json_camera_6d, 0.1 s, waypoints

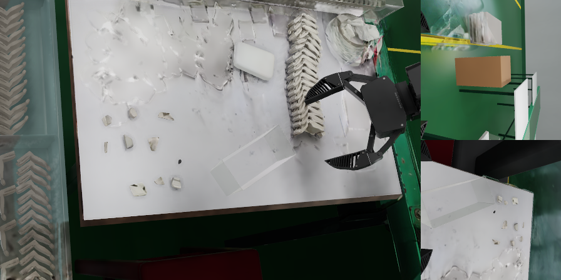R 149 -8 773, -90 33 28, -27 -94 22, 94. L -481 -165 411, -14 -85 52, 90 11 42, 94. Camera 697, 43 -27 -86
{"right": {"position": [0.149, -0.008, 0.773], "rotation": [-0.331, -0.120, -0.936, -0.273, -0.937, 0.217], "gripper": 0.094}, "left": {"position": [-0.481, -0.165, 0.411], "rotation": [0.413, -0.522, -0.746, 0.900, 0.110, 0.422], "gripper": 0.094}}

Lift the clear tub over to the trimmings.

{"right": {"position": [0.145, -0.012, 0.779], "rotation": [-0.314, -0.050, -0.948, -0.309, -0.939, 0.152], "gripper": 0.094}, "left": {"position": [-0.481, -0.165, 0.411], "rotation": [0.413, -0.522, -0.746, 0.900, 0.110, 0.422], "gripper": 0.094}}
